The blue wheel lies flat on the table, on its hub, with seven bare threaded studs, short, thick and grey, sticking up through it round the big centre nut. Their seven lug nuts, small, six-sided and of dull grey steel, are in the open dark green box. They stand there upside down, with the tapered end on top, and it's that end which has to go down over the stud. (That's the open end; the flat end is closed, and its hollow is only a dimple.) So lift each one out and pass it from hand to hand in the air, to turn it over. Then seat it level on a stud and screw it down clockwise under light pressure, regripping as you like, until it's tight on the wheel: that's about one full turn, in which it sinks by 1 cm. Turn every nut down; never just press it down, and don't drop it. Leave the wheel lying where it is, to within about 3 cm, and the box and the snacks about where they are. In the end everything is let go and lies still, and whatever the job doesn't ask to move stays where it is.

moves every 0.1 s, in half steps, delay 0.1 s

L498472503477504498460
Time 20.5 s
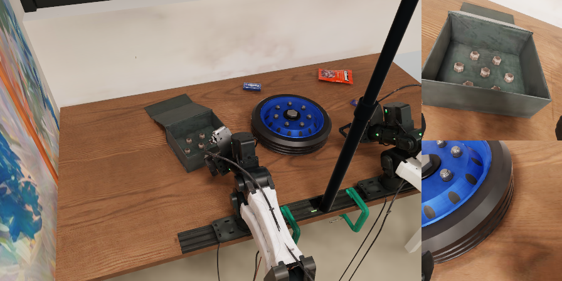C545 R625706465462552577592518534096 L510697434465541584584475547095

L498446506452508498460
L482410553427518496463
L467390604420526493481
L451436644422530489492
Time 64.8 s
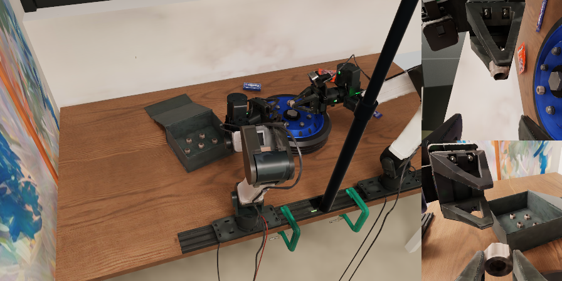C545 R571681466402514487488507599021 L553678461574510567503598482041

R562512634620540416490 L325562519443392501500
R562508638615506398490 L321562519435396506500
R564510635603482384490 L316544523429400511500
R563524627579454380490 L313538520420408517500
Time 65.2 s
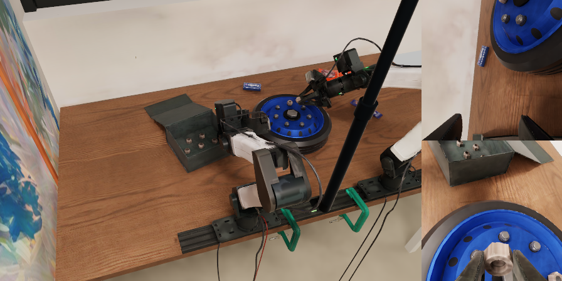C545 R580686481420559515496470595021 L529691462533544584522583448041

R562534614559434378490 L312546515411414519500
R554542597539414385490 L311550509405424524500
R546548581521402393490 L312550503398432527500
R533554557507412417490 L336570500396450530500
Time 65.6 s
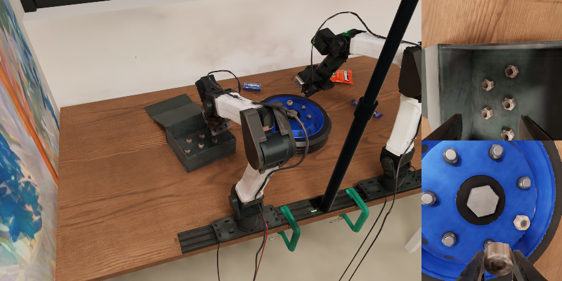C545 R590692496468594509446474580021 L504700464500586551544546423041

R525560544498428440490 L359592496394466529500
R522550525495456465490 L404600487421482518500
R515540518495476479490 L439596486449490511500
R507522507497488490490 L466562479472494505500
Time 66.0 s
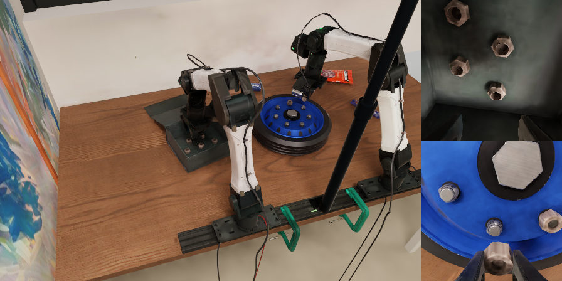C545 R594702502498600499418499557021 L486716466487599499553506416041

R502510504500494497490 L474540484483494500500
R502504501 L482520487490496500500
L485510490494496501500
L489504488
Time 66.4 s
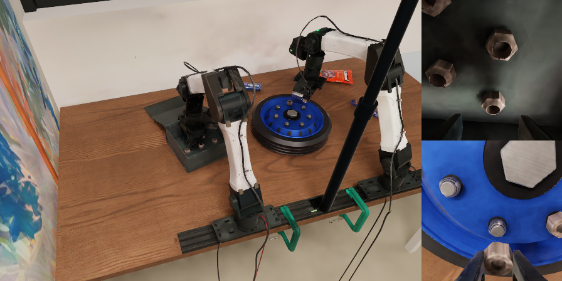C545 R594703503501600498416501554021 L483723465487599490554499416041

L491502489
L491502489
L491502489
L492502490
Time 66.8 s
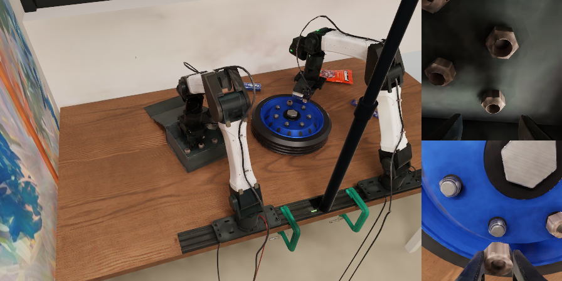C545 R594703503501600498415501553021 L483723465486599490555499416041

L496502492
R502502497 L498504496
R502502497
R502502497
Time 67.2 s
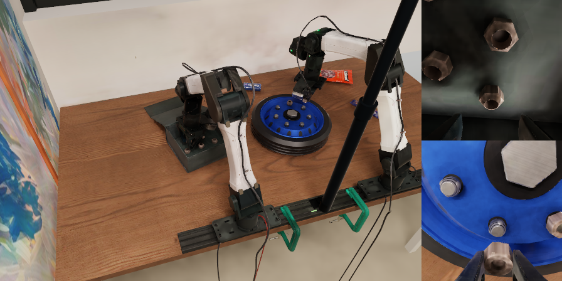C545 R594703503501600498415501553021 L482723464486598489556498417041

R501502496
R500502497
hold
hold
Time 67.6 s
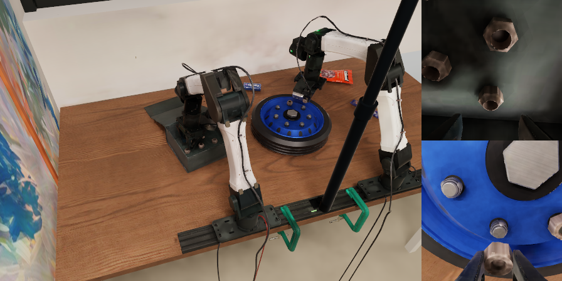C545 R594703503501600498415502553021 L482723464486598488556498417041

hold
R501514498 L500512497498502499500
R503528500 L498524496498506499500
R502534497 L496534495
R501530498 L497538493
R500522500 L502536487
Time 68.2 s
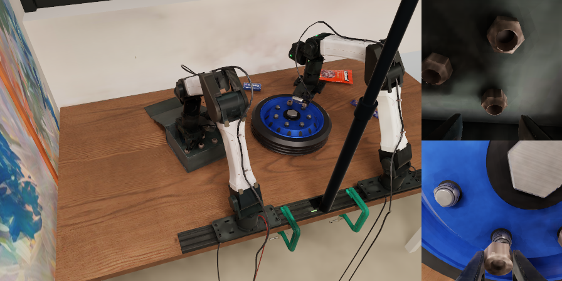C545 R595708502501600498415502553021 L481725464486598489555498416041

R500520500 L505532486
R502518494 L504524491
R504520491 L501520496
R505520489496546499490 L501516496
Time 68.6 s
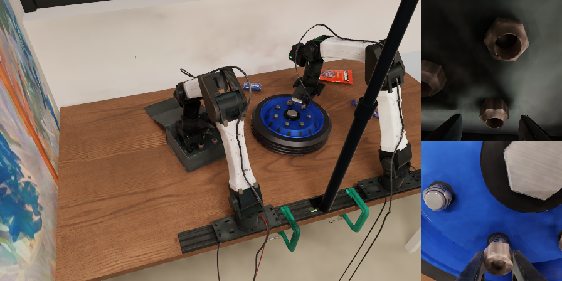C545 R594710503500600499415500553021 L481728464487598488554497416041

R507522490494592498490 L501512496
R507522490494630498490 L501508498
R505524489494650498490 L501506498
R506522487493660500490 L501506498
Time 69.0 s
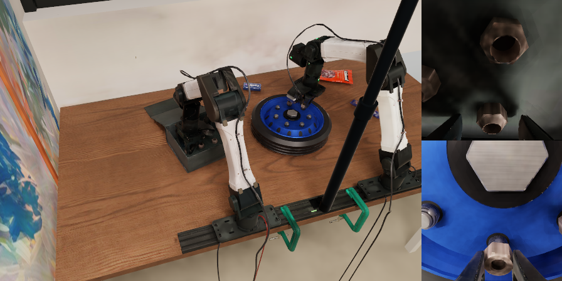C545 R594710503499600500441499581021 L481729464487598487554496416041

R507522490493664500490 L501506498
R507522490493666500490 L502506497
R504520491494668498490 L503506495
R504518491494670498490 L503506495
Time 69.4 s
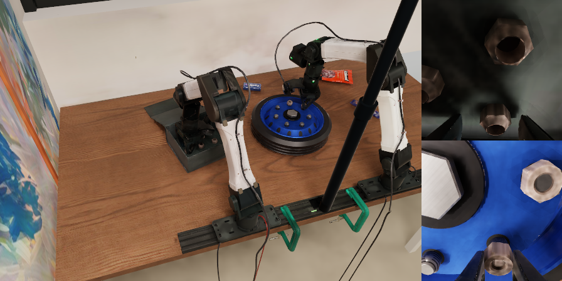C545 R594710502499600501514499599021 L481730464487598488554497416041

R503518492494670498490 L502504497
R503516492494668498490
R502516494494668498490
R502514494494668498490
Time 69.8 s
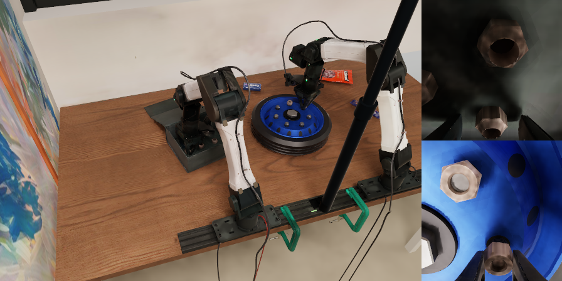C545 R593711501499600502581500559021 L481730463487598487554496416041

R501514496494668498490
R500512497494668498490
R501512498495668497490
R500510500495668497490
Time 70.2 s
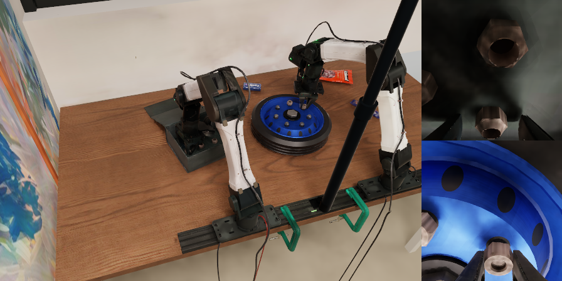C545 R592711502499600501599501484021 L481730463487598487554496416041

R499508502495668497490
R498506503495670497490
R498502503495670497490
R499502502497624498490
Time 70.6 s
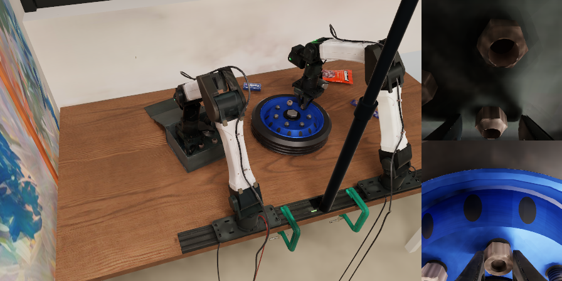C545 R592712503500600500558500418021 L481730463487598487554496416041

R499502502498578496490
R499500502500540497490
R499500502500522497490
R499500502500512497490
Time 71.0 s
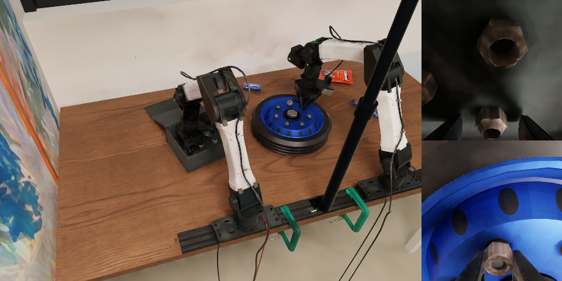C545 R592712504501600499522499402021 L481730463487598487554496416041

R499500502500508497490
hold
hold
hold
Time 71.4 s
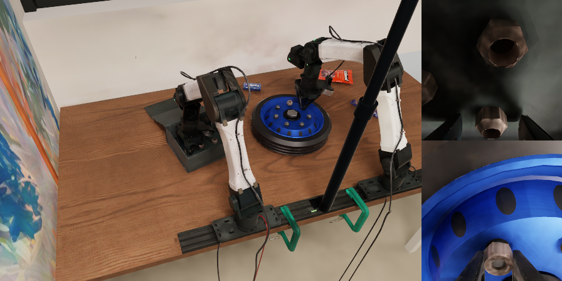C545 R592712504501600499518499402021 L481730463487598487554496416041

hold
R499500502501500498517 L500500500500500500471
R499498502501500498517 L500498500500500500471
R502496504500456500512 L500500500500500500486
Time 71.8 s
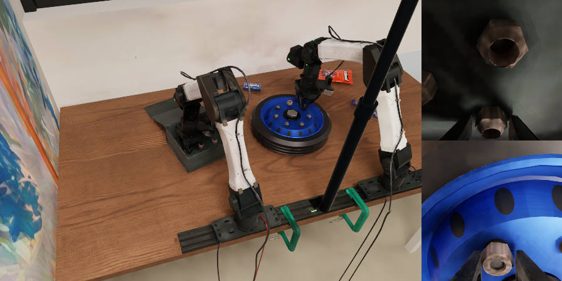C545 R592712503502600498517498402031 L481730463487598487554496416023

R504494508502414501500 L500500500500500500494
R505494506502376501500 L502486501500500500494
R505496506502358501500 L503474502500500500494
R505496506502348501500 L506432509508500503504
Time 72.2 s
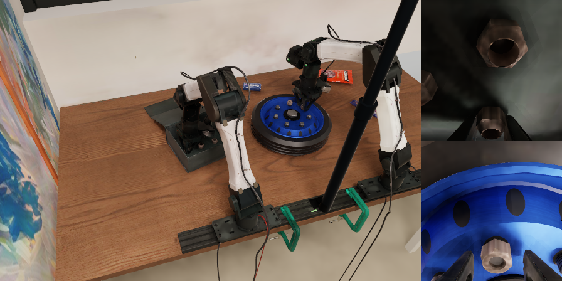C545 R591712503503600498551497414037 L481730463487598487554496416020

R505496506500344503500 L509390519517502507490
R504496505500342503500 L501352530535502517504
R504496505500342503500 L495324538547502523500
R504496505500340503500 L498344530544500521500
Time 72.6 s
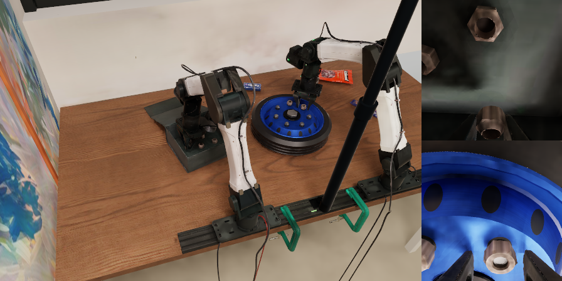C545 R591712502502600499595497469037 L482719462485598491554501416020

R502496504500340503500 L503376519533500516500
R502496504500340503500 L504424512520500509500
R502496504500340503500 L505450511514500505490
R504496505500340503500 L505460511509500504504
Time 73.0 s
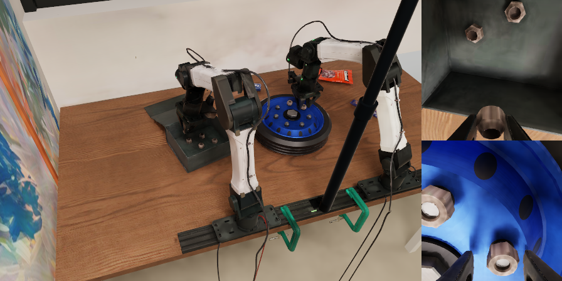C545 R592712501502600499591499542037 L481706464478598505553516417020

R504496505500340503500 L504462508509500504500
R502496504500382503500 L503460510509500504500
R502496504500426503500 L505462511509500504500
R500496503502460504500 L502464511509500504500
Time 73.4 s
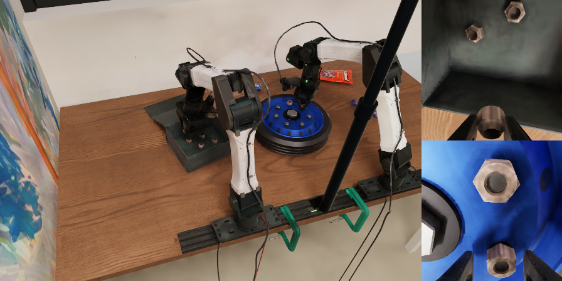C545 R593712501502600499547500588037 L481705464478597505553516417020

R500496503501478506500 L500472510508500503500
R502496501499486504500 L499486504
R503496500499490504500
R500496500500492503500
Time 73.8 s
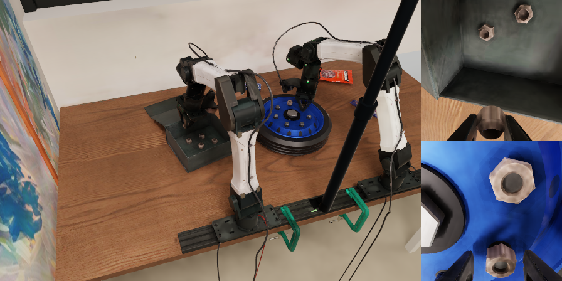C545 R593712501502600499536500593037 L481700466476597509552521417020

hold
hold
hold
hold
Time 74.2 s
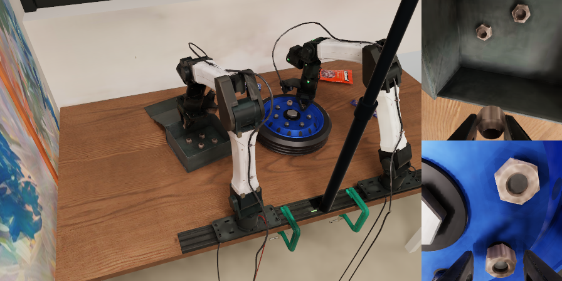C545 R593712501502600499533501594037 L482701465477597508552520417020

hold
hold
R500496500
R500496500
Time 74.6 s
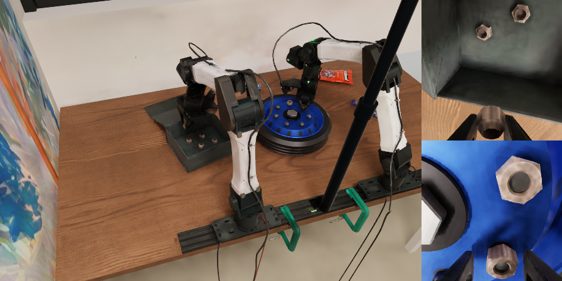C545 R593712501502600498533501594037 L482701465477597508552520417020

R500494500
R499494502
R499494502
R500500503500502500476 L518482503527504497500
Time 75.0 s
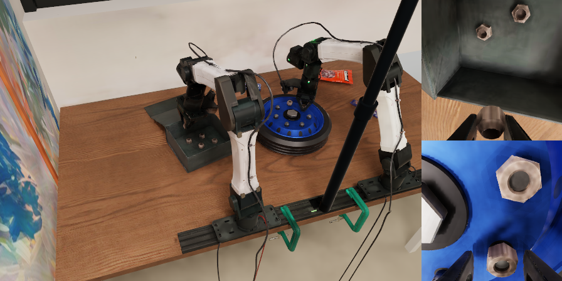C545 R593712501501600499533501594037 L482701465477597508552520417020

R500504503500502500476 L535464505552508495500
R502508501500544500489 L568436504587522490500
R501510498499586502494 L592422501607536487500
R502514497499622502494 L622434497610558486500
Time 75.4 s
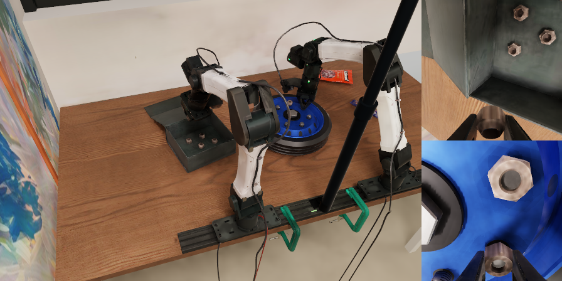C545 R593712502501600499540500592020 L486691468474586545547551428020

R502516497497642500494 L640452498603574489500
R502516497497654500504 L665478498588594493500
R504516498496658499500 L677494495579608499500
R504514498496660499500 L687504491565620504500
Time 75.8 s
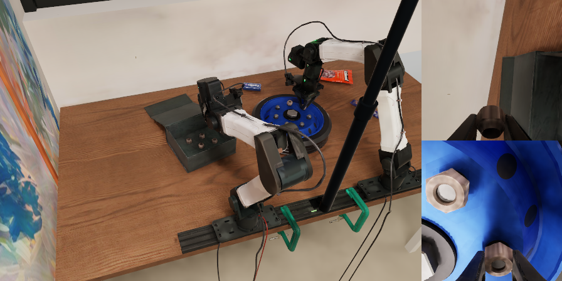C545 R592712502500600501587499550020 L504677471497536593524591465020

R503512500496660499500 L694512484556630510500
R503510500497660498500 L667524480536616511500
R502506501495660497500 L639540473519598511500
R503506502495618497500 L588538471507564507500
